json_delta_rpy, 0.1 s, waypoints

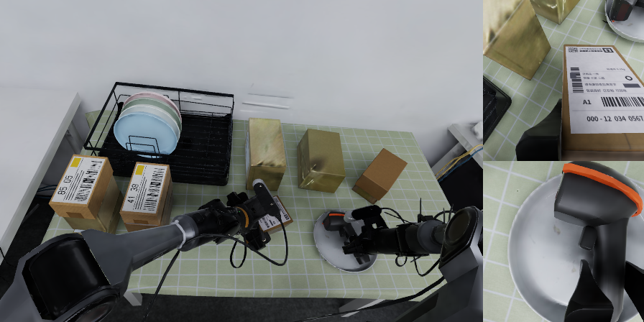R 257 -423 30, 32 6 -94, 19 -98 0, 39. L 310 -140 104, 35 -48 -80, -91 -38 -16, 79. Camera 0 4 765, 60 -16 -79, -12 -99 11

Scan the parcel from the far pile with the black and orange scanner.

{"right": {"position": {"x": 0.0, "y": 0.1, "z": 0.0}, "rotation": {"roll": 0.7, "pitch": -0.2, "yaw": 0.0}, "grip": 0.00}, "left": {"position": {"x": 0.3, "y": 0.1, "z": 0.1}, "rotation": {"roll": 0.0, "pitch": 0.4, "yaw": 0.7}, "grip": 0.39}}
